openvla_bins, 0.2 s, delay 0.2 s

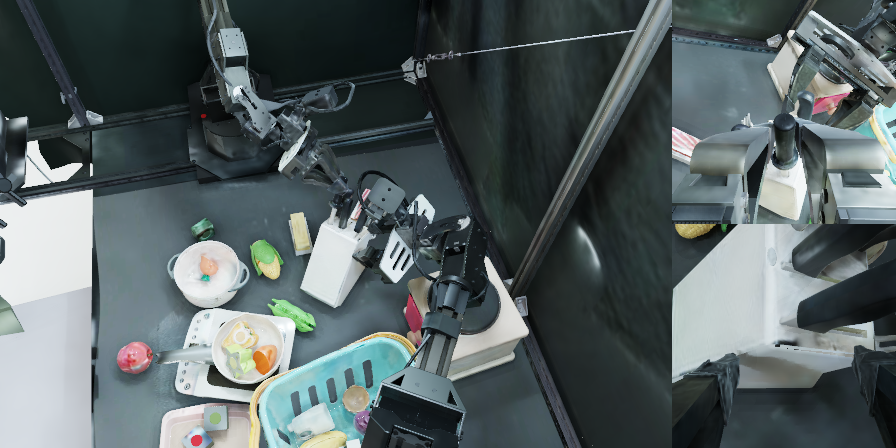R 50 33 1060, -65 6 76, 48 -74 47, 47. L 10 -63 1042, 78 59 22, -11 47 -87, 11. Camera 1034, 0 -54 -84

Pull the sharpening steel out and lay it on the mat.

128 128 128 128 128 128 199 133 113 120 128 129 128 0
